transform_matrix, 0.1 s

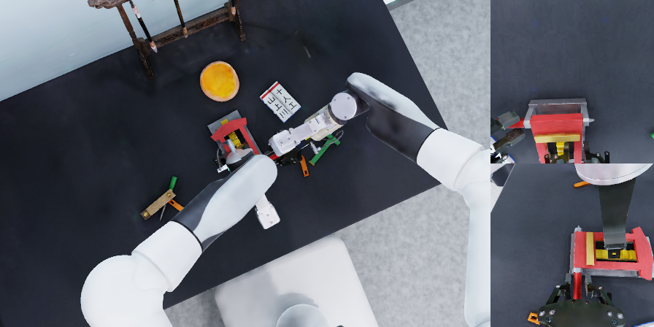R 462 -57 44, -12 70 -70, 98 18 0, 23. L 506 38 41, 32 6 -95, -17 98 0, 23. Camera 332 64 1274, 11 -4 -99, -34 -94 0
right matrix: -0.127 0.984 -0.123 0.462 0.688 0.176 0.704 -0.057 0.715 0.005 -0.699 0.044; gripper: 0.023
left matrix: -0.932 -0.173 0.317 0.506 -0.163 0.985 0.057 0.038 -0.322 0.001 -0.947 0.041; gripper: 0.023

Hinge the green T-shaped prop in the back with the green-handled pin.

right matrix: -0.122 0.985 -0.122 0.462 0.689 0.173 0.704 -0.058 0.715 0.002 -0.699 0.042; gripper: 0.024
left matrix: -0.932 -0.173 0.317 0.506 -0.163 0.985 0.059 0.038 -0.323 0.003 -0.946 0.041; gripper: 0.024
